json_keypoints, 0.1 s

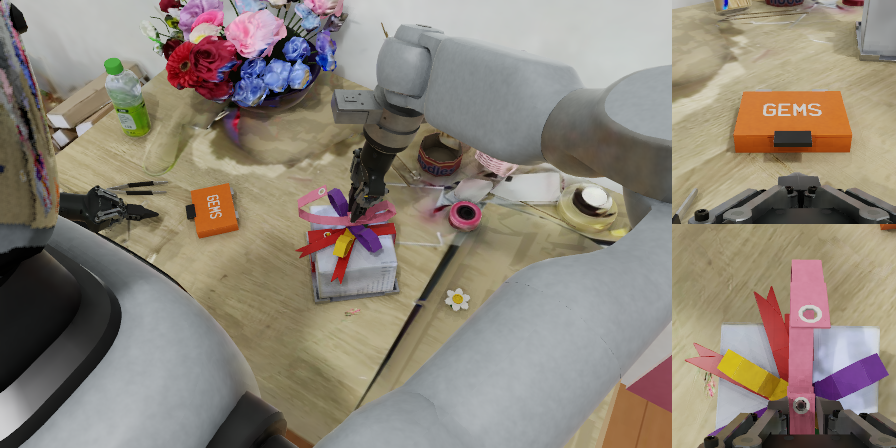R 448 26 159, -16 19 -97, 77 64 0, 19. L 324 400 41, 65 -60 -47, -68 -74 0, 0. Camera -14 -225 848, 50 31 -81, 52 -85 0
{"right": {"points": [467.9, 3.4, 275.4, 433.5, 13.7, 159.3, 463.5, 38.9, 159.2]}, "left": {"points": [246.2, 472.0, 97.0, 317.6, 393.0, 40.9, 331.1, 407.7, 40.9]}}

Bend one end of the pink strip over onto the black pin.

{"right": {"points": [468.8, 2.8, 270.9, 438.9, 16.6, 154.7, 460.2, 34.4, 154.6]}, "left": {"points": [246.3, 471.9, 97.1, 317.5, 392.7, 40.9, 331.0, 407.5, 40.9]}}
